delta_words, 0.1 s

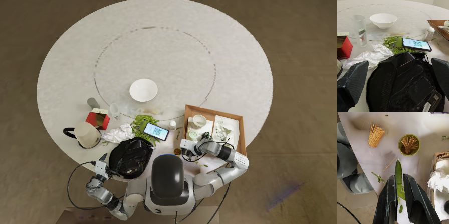R 108 1007 280, -41 91 1, 30 12 95, 9. L -282 965 250, 35 24 91, 94 -4 -35, 82. Camera 1140, 0 88 48, 100 0 0

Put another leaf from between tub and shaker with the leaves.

R right 36 down 48 near 28 cw 8 tipright 5 close 4 L right 0 tipaway 0
